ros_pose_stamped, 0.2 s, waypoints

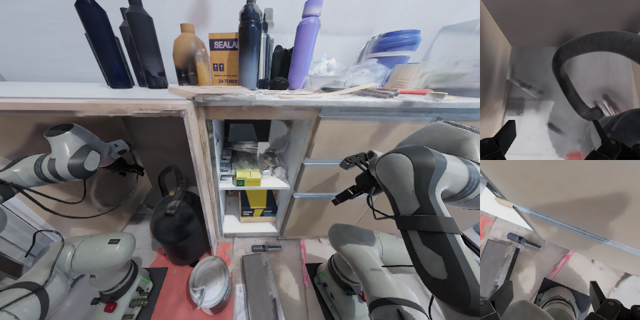R 133 -425 535, 31 12 -94, 37 -93 0, 88. L 347 529 496, 48 0 -88, 1 -100 1, 88. Camera -223 -4 949, 84 -3 -54, -3 -100 2
right_pose: {position: {x: 0.1330, y: -0.4250, z: 0.5354}, orientation: {x: -0.968, y: -0.187, z: -0.165, w: 0.031}}
right_gripper: {position: 0.0882}
left_pose: {position: {x: 0.3472, y: 0.5288, z: 0.4958}, orientation: {x: 0.968, y: 0.005, z: 0.250, w: 0.002}}
left_gripper: {position: 0.0882}

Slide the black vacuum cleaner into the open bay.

right_pose: {position: {x: 0.1302, y: -0.3987, z: 0.5271}, orientation: {x: -0.965, y: -0.206, z: -0.158, w: 0.030}}
